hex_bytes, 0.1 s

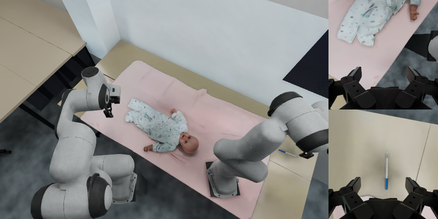R 814 1129 304, 3 100 1, -39 2 -92, 84. L -312 932 482, 1 100 -1, 6 -1 -100, 85. Camera 1244, -2 89 46, 100 2 0

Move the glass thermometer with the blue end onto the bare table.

8017FF80D7FD8077F8009800800800800800800000
